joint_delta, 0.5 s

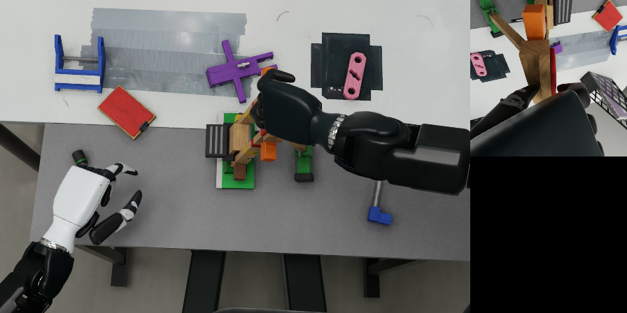R joints -106 -47 97 -20 -39 4 14, 453 -21 273, 49 21 -85, 4 96 26, 22, tips -12 73 196, -5 114 194, -15 81 136, -37 91 130, -58 103 126. L joints 1 54 -23 -29 15 12 13, 355 207 119, 33 -89 -33, 89 17 43, 26, tips 18 59 193, 26 138 187, 33 95 136, 54 101 128, 77 112 122. Camera 129 26 1140, 26 1 -96, 3 -100 0

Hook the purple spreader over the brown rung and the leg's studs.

R485407444546742431452508t500500500i500500500 L213534394632644404313506t500500500i500499500
